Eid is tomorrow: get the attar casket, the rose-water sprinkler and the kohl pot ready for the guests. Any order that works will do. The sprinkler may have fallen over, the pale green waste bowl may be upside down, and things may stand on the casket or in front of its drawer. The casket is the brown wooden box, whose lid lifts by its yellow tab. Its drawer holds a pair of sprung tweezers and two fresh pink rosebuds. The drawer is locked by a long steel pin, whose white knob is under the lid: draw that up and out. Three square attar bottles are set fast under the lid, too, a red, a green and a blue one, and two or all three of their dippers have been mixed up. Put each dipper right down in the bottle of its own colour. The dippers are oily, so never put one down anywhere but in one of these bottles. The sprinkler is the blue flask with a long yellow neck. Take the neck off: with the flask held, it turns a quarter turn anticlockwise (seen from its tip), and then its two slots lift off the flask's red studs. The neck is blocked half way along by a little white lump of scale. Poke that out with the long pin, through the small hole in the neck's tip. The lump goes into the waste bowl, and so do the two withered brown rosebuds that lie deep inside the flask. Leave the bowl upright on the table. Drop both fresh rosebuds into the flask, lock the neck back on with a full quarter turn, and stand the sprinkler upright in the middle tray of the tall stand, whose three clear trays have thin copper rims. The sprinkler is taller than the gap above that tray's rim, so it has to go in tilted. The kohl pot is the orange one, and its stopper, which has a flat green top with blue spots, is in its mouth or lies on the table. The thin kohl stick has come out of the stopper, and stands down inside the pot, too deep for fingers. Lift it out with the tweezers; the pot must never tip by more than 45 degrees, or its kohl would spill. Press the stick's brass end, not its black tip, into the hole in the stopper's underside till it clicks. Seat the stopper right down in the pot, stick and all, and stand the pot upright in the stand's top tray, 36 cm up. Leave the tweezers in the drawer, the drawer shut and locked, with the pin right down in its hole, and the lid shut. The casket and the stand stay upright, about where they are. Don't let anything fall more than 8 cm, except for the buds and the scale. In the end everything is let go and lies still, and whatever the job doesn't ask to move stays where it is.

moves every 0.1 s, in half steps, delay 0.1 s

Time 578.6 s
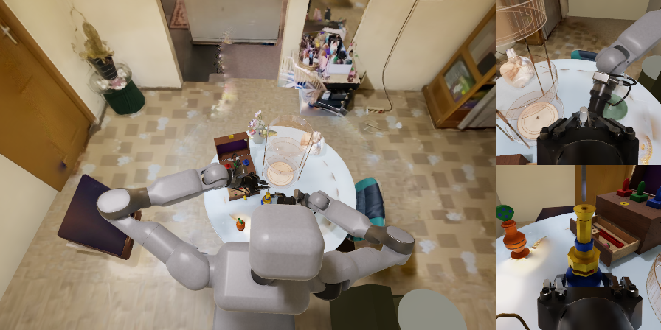C561 R521825372419556517521500598058e642749299 L527771371574565515520501402013e390705322

L497510499
L498510501
L501508502
L501510502e508484505
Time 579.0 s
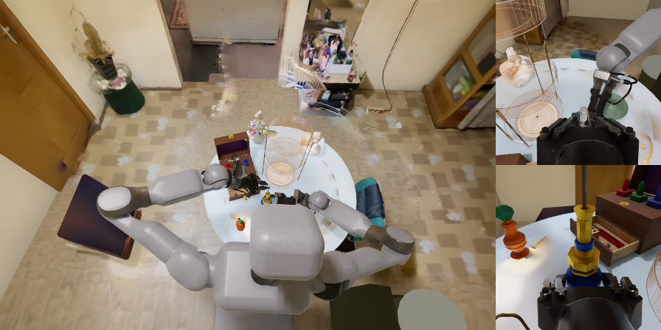C561 R521825372419556517521500598058e642749299 L526772371574566516520501402013e391701323

L500512500e510480505
L499512498
L501510496
L502510495
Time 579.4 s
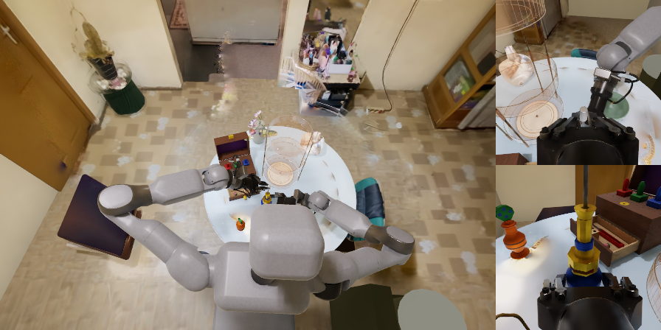C561 R521825372419556517521500598058e642749299 L527774372574566516520501402013e392699323

L503510497
L501508497e508488505
L499508498e505488502
L498508501
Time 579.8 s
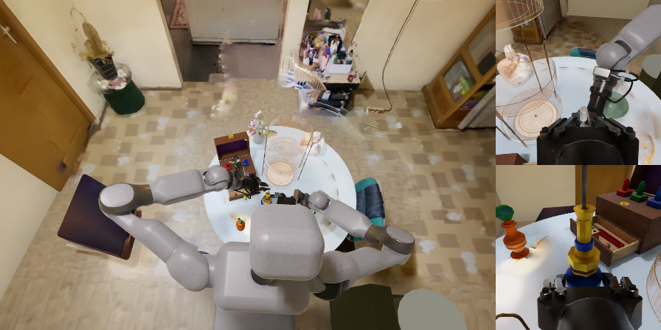C561 R521825372419556517521500598058e642749299 L527775371574566516520501402013e392699324

L500510500
L500500500
L500500500
hold
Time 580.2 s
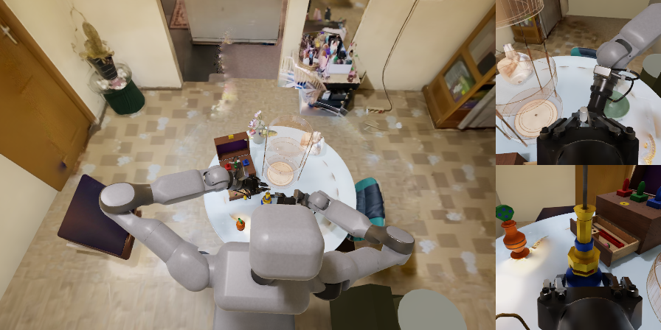C561 R521825372419556517521500598058e642749299 L527776371574566516520501402013e393698324

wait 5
L500510500
L500520500
L500528500
L499532498
L499530498
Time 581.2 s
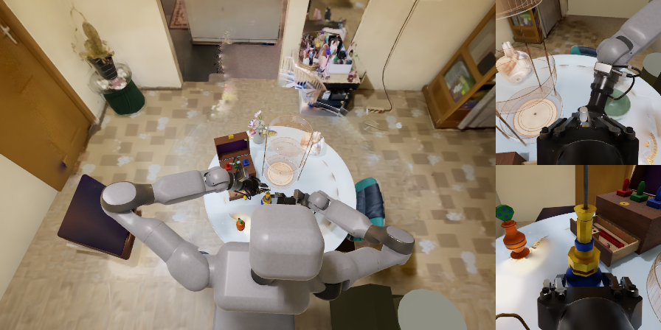C561 R521825372419556517521500598058e642749299 L527780371574566516520501402013e393699326

L498530501
L498528501
L497526499
L499520498
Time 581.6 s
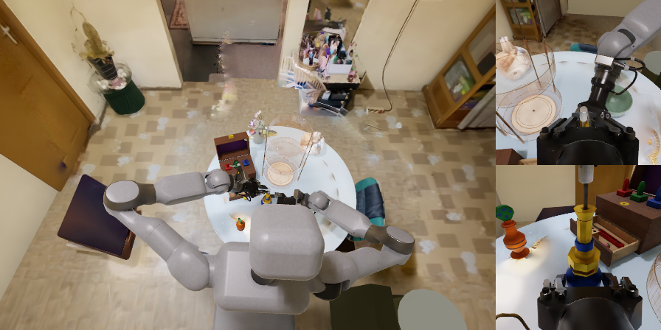C561 R521825372419556517521500598058e642749299 L527785371574566516520501402013e394701327

L500518500
L498518501
L498518501
L500516500
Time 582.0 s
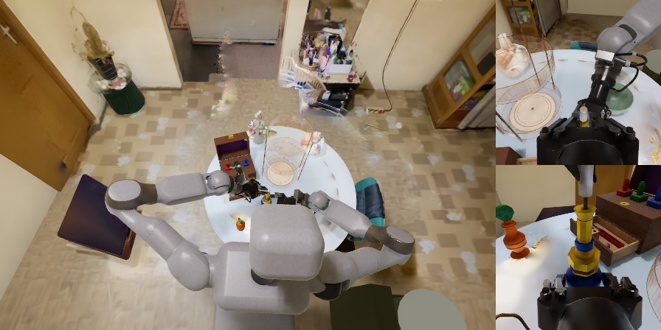C561 R521825372419556517521500598058e642749299 L527788371574566516520501402013e394702328

L499510498
L497506499
hold
hold
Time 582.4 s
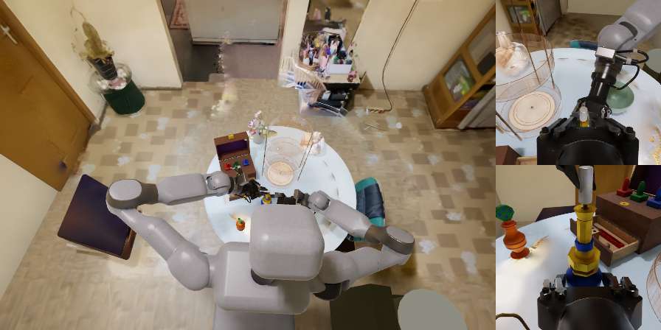C561 R521825372419556517521500598058e642749299 L527789371574566516520501402013e394702328

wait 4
L500482500
L502464499
L503450501
L503448501
L503448501
